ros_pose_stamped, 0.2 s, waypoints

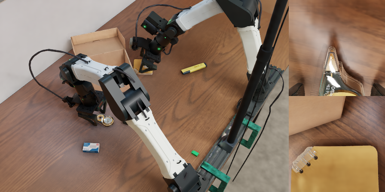R 449 -125 33, 43 30 -85, 58 -82 1, 90. L 416 179 15, -23 -5 -97, 24 -97 -1, 57. Camera -117 601 956, 38 -50 -78, -80 -61 0
right_pose: {position: {x: 0.4490, y: -0.1251, z: 0.0333}, orientation: {x: -0.916, y: -0.293, z: -0.261, w: 0.078}}
right_gripper: {position: 0.0900}
left_pose: {position: {x: 0.4156, y: 0.1792, z: 0.0146}, orientation: {x: 0.986, y: 0.122, z: -0.118, w: 0.009}}
left_gripper: {position: 0.0573}

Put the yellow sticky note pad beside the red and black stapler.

right_pose: {position: {x: 0.4456, y: -0.1268, z: 0.0174}, orientation: {x: -0.921, y: -0.292, z: -0.243, w: 0.080}}
right_gripper: {position: 0.0908}
left_pose: {position: {x: 0.4125, y: 0.1767, z: 0.0166}, orientation: {x: 0.986, y: 0.123, z: -0.109, w: 0.009}}
left_gripper: {position: 0.0572}
